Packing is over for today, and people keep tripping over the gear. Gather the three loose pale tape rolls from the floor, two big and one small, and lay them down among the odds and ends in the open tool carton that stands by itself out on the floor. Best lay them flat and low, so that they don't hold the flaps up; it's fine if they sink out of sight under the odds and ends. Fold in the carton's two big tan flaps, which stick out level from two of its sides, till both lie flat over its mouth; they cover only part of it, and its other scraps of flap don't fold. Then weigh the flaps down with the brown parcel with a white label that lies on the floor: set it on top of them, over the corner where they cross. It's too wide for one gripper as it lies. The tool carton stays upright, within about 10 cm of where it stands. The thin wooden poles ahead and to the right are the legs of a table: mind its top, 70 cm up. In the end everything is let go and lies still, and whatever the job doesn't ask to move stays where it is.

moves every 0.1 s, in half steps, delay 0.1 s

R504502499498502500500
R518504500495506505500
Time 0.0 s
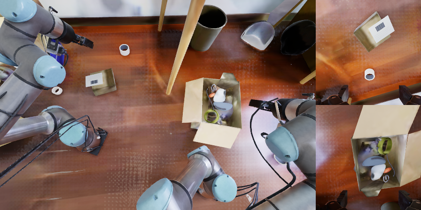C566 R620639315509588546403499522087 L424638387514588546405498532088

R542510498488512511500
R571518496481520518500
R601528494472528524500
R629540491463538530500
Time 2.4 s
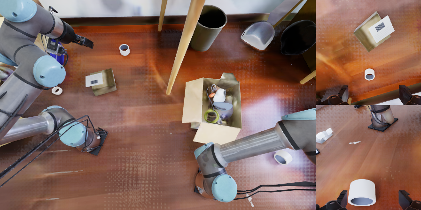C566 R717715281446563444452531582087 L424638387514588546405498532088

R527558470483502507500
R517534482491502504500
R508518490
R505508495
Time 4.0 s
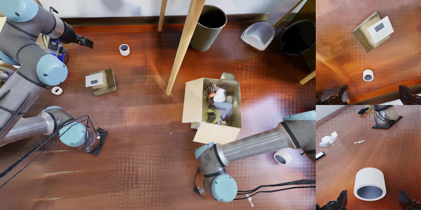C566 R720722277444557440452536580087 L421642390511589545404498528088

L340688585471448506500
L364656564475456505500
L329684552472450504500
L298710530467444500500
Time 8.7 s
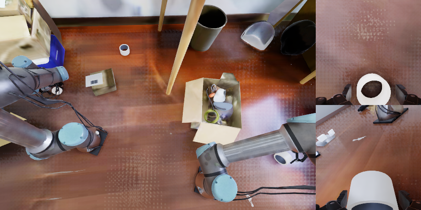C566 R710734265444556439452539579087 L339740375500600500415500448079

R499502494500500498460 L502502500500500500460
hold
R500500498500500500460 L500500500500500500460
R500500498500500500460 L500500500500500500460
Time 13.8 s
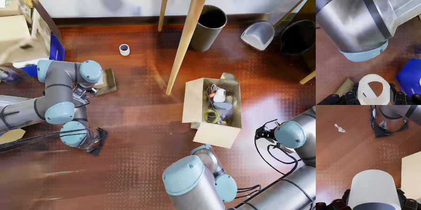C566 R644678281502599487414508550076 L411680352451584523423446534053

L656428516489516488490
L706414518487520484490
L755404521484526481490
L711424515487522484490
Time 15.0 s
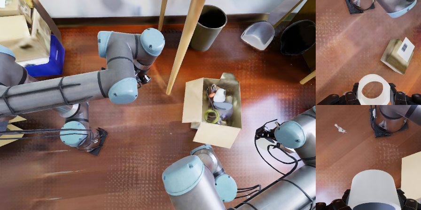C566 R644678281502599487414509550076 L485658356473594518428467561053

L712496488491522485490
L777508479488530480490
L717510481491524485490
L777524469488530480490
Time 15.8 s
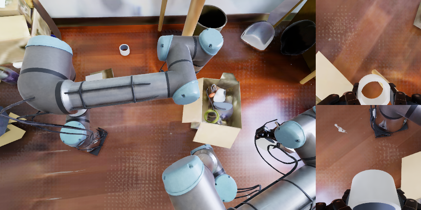C566 R644678281502599487414508550076 L542660353490599513439483577053

L698548460491524485490
L742570448490530482490
L768594434489534478490
L721580442492528481490
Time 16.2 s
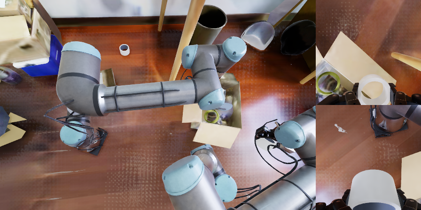C566 R644678281502599487414508550076 L569666348498599510447491584053

L735598431492532479490
L732610425492532479490
L681590437493526483490
L680600431493528483490
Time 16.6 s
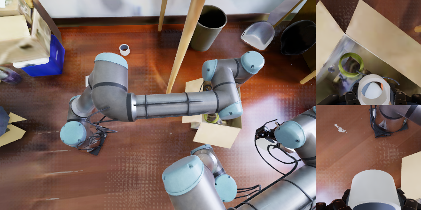C566 R644678281502599487414508550076 L601679341509599505459499591053

L666600430493526485490
L655600430493526485490
L636592436495524487490
L602572447496518489490
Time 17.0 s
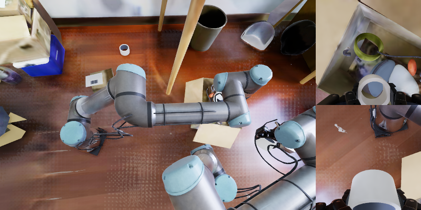C566 R644678281502599487414508550076 L618689335514599502467503594053

L568550462496512493490
L540530474499508496490
L523516481
L511510485
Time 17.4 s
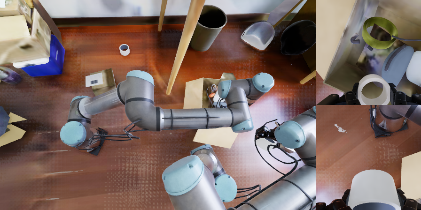C566 R644678281502599487414508550076 L627696330518598500473505596053

L508506488
L504504489
L504502491
L503502493
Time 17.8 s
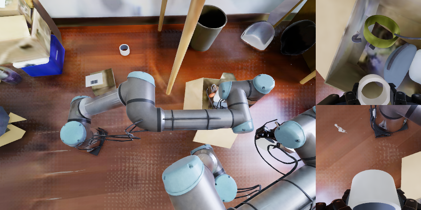C566 R644678281502599487414508550076 L628697329518598500473505596053

L501500496
hold
hold
hold
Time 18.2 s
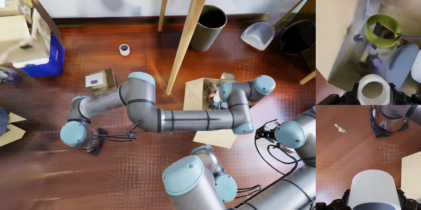C566 R644678281502599487414508550076 L628697329518598500474505596053

hold
L498512502
L498524502498500502490
L498536502
L498542502497500505490
L498550502497498507490
L499552504497498507490
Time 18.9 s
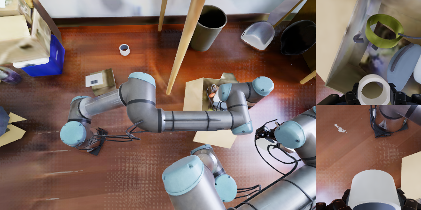C566 R644678281502599487414508550076 L629701328517599499474506596053

L497542507499498506490
L497540507499498506490
L498542509
L498546509499500506490
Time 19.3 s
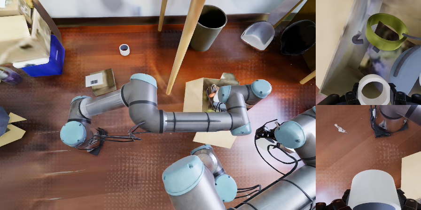C566 R644678281502599487414508550076 L628706328515599499474505596053

L498548509499500506490
L497552507499500506490
L499550506499500506490
L497548507499500506490
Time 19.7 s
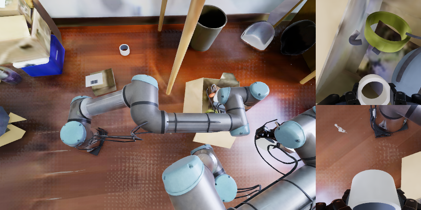C566 R644678281502599487414508550076 L628711328512599498474505596053

L499548506
L497550507499498506490
L497550507
L500552508
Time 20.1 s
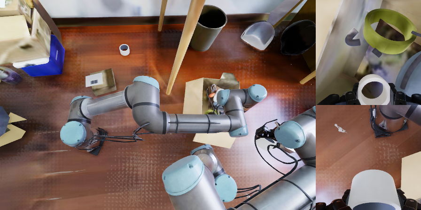C566 R644678281502599487414508550076 L628717328510599498474504596053

L500550508499498504490
L498554509
L497552507497500507490
L497552507499500506490
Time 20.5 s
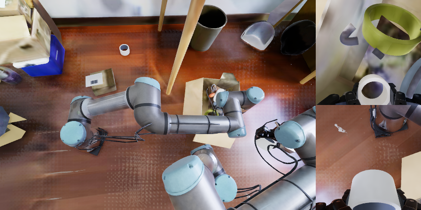C566 R644678281502599487414508550076 L628722328509600498473504596053

L497552507499500506490
L497550507
L497550507
L497552507499498504490
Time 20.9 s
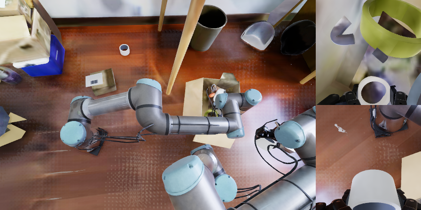C566 R644678281502599487414508550076 L628728328506600497473504596053

L497554507
L497546507
L498536509
L498526509
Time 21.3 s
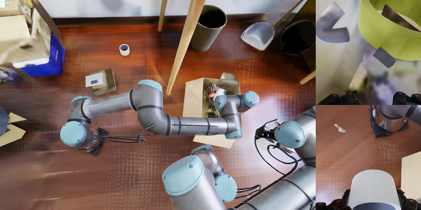C566 R644678281502599487414508550076 L628734328505600497473504596053

L498518509498500502514
L497514507498500502514
L497508507500500502514
L497502507500500500514
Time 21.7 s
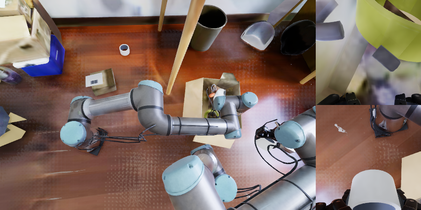C566 R644678281502599487414508550076 L628736328504600497473504596053

L499472506500500498514
L499444506501500496500
L499402506500498492500
L499368506502498489500
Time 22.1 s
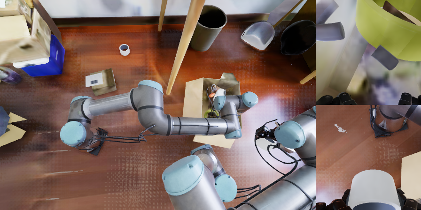C566 R644678281502599487414508550076 L628733328505600497473504596067

L499346506503498485500
L499334506503498483500
L494330509504500479522
L488328513505500475522
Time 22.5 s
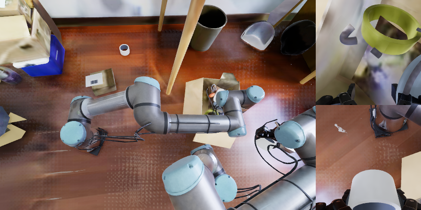C566 R644678281502599487414508550076 L628715329511599498473505596067

L465342531506500468522
L445356550506500460522
L423372566507500456513
L408384582509500451500
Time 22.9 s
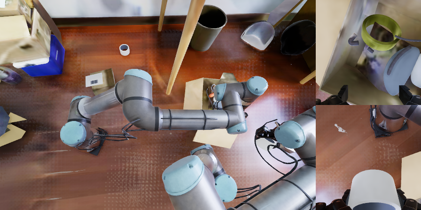C566 R644678281502599487414508550076 L626699331523597500474506596088

L423414564507500462500
L444442548505498473500
L465466529503498485500
L481482516502498491500
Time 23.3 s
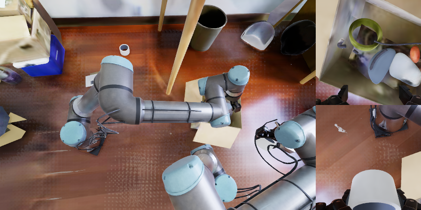C566 R644678281502599487414508550076 L617688338538592503475508597088

L490490510
L493494507
L497496505
L499496504
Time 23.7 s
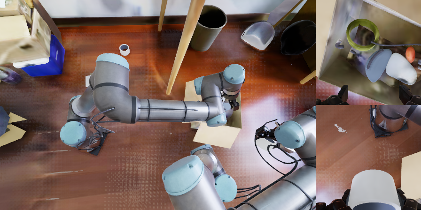C566 R644678281502599487414508550076 L615687340541591504475508597088

hold
hold
hold
hold
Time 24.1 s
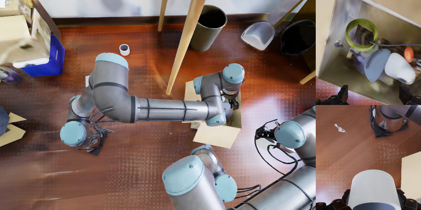C566 R644678281502599487414508550076 L615686340541591504475507596088

hold
L502502498
L502504498
L502506498
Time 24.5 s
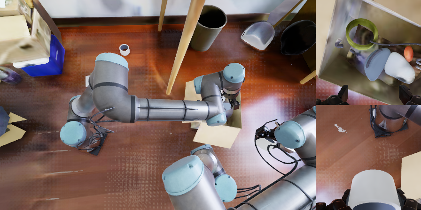C566 R644678281502599487414508550076 L615686340541591504475507596088

L500506498
L500504498
hold
hold
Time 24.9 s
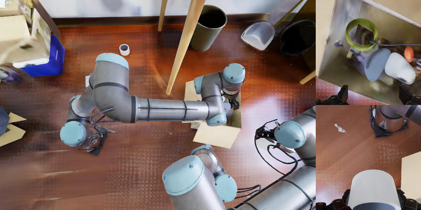C566 R644678281502599487414508550076 L615686340541591504475507596088

L490500502
L463498509499498504500
L421492522496494509500
L368486534495490513500
L310486550494484520500
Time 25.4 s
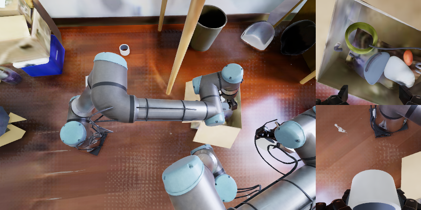C566 R644678281502599487414508550076 L610687341539592503474508596088

L260490554493480524500
L299492544494484520500
L267500540492482522500
L238510536493480524500
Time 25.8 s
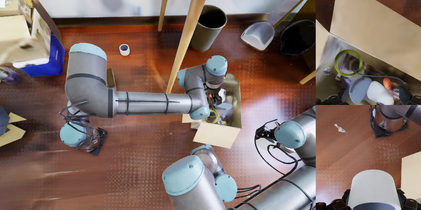C566 R644678281502599487414508550076 L588686346531595503467508594088

L287510526494484520500
L254520523492482522500
L234532514493480524500
L284526510494484520500
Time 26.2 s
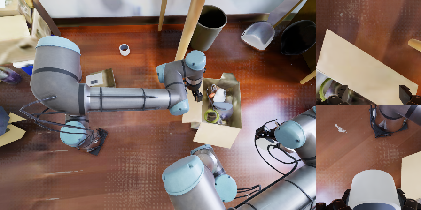C566 R644678281502599487414508550076 L560688350522598502460507591088

L264536504492482520500
L263542498492482520500
L264548492492482520500
L284548490493484518500
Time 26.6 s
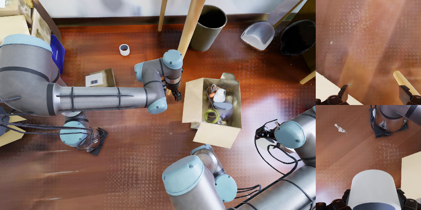C566 R644678281502599487414508550076 L531692350513599500453506588088

L331540491495486513500
L387526494496490509500
L432514497497494507500
L465506499
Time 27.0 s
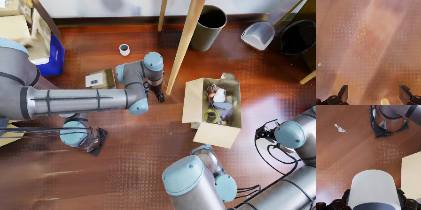C566 R644678281502599487414508550076 L509697349507600498447505585088

L482502500
L490500500
L494498501
L496498501
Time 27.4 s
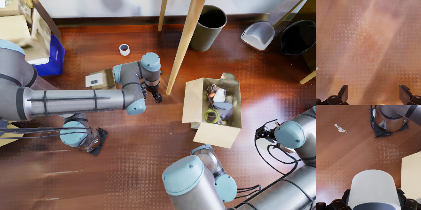C566 R644678281502599487414508550076 L507698349505600498447505584088

hold
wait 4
L504500511502498500500
L509500545502492500500
L515500597502482500500
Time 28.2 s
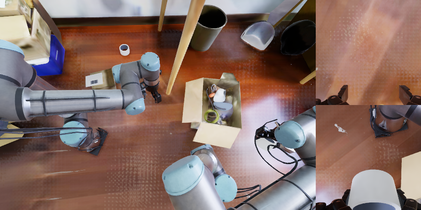C566 R644678281502599487414508550076 L506698349505600498446505584088

L518504662502470502500
L509510731500460502500
L488524796501448504500
L482522746501458504500
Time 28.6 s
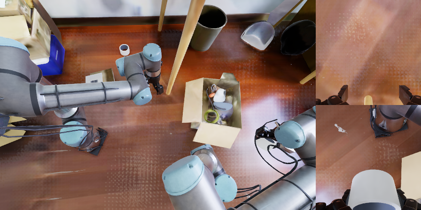C566 R644678281502599487414508550076 L508698366505600499437504578088

L449538786501452504500
L454532711501466504500
L417550759501458504500
L431540697500468502500
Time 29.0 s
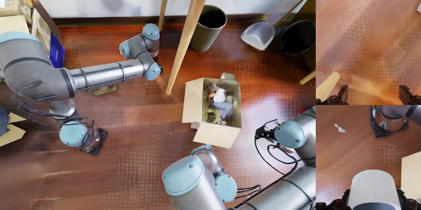C566 R644678281502599487414508550076 L504701398504600500424503565088

L387560749499458504500
L405548690498468502500
L359568734498460502500
L385556678498470502500
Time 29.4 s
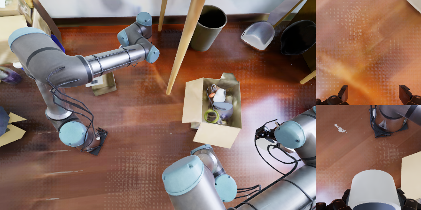C566 R644678281502599487414508550076 L492708427502600500414502550088

L340574709498464502500
L372558658498472502500
L334572678498468502500
L313580676498466502500
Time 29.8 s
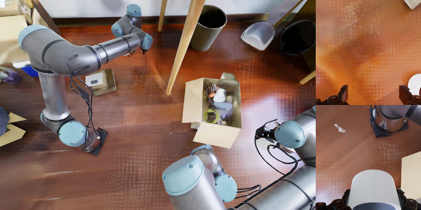C566 R644678281502599487414508550076 L475715450501600500408501538088

L346566639498472502500
L347566624498474502500
L378552592500480502500
L414538562500486502500
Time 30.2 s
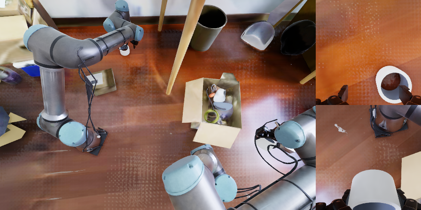C566 R644678281502599487414508550076 L456723467500600500404501527088

L445524540500492502500
L472514522
L486508511
L495506505
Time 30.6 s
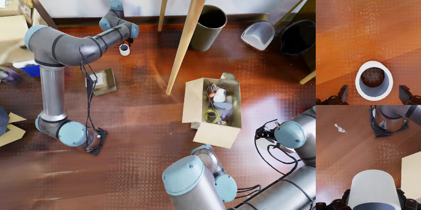C566 R644678281502599487414508550076 L449726471500600500403500523088

L496504503
hold
hold
hold
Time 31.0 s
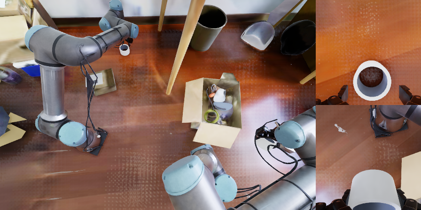C566 R644678281502599487414508550076 L449726472500600500403500523088

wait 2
L502510498
L501522494
L500528492
L500540490
L500544490
L500542492
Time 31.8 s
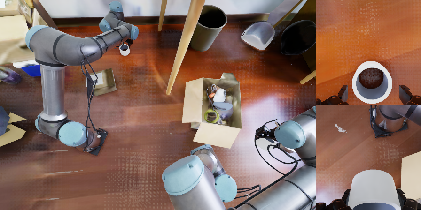C566 R644678281502599487414508550076 L449729471500600500403500523088

L500546492
L501546494
L501538494
L501530494
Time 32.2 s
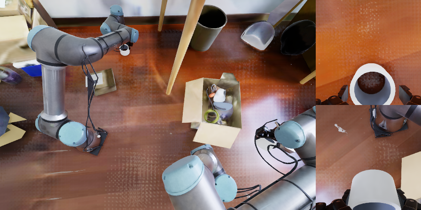C566 R644678281502599487414508550076 L448735471500600500403500523088

L501524496
L503516495500500500460
L503512495500500500460
L503508495500500500460
